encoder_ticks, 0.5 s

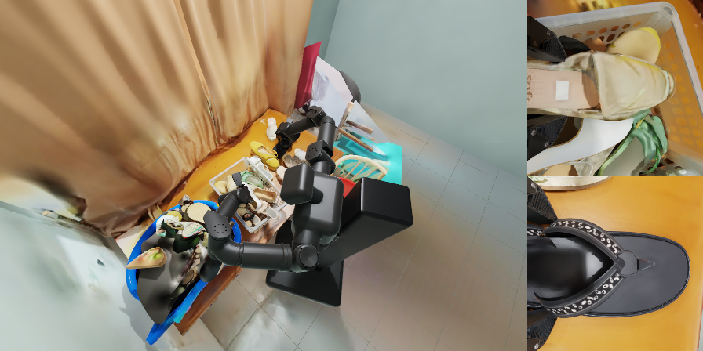R joints -48 -89 87 -89 -174 -25 -51, 247 -699 9, -10 -37 -93, -97 26 0, 94. L joints 72 165 61 -109 131 26 42, 404 -84 133, 34 -29 -89, -76 -65 -8, 65. Camera 95 383 1259, 16 -50 -85, -95 -30 0
1504,1031,3041,1041,68,1765,1473,94,2873,3929,2741,810,3543,2342,2521,65

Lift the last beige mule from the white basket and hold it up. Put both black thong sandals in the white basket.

1469,917,2989,969,95,1809,1385,53,2780,3869,2830,779,3642,2444,2548,25
